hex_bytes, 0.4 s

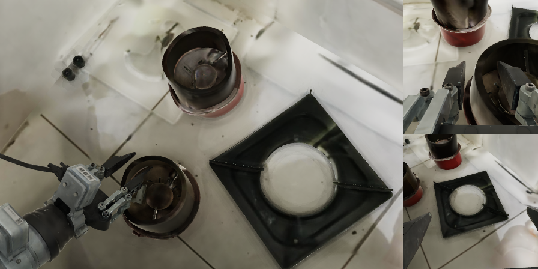R 99 606 43, -25 64 72, 94 0 33, 101. L -215 749 192, 56 53 64, 76 0 -66, 35. Camera 861, -15 94 29, 99 16 0

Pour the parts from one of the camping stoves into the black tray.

800800800800800800000799804848800800800A96
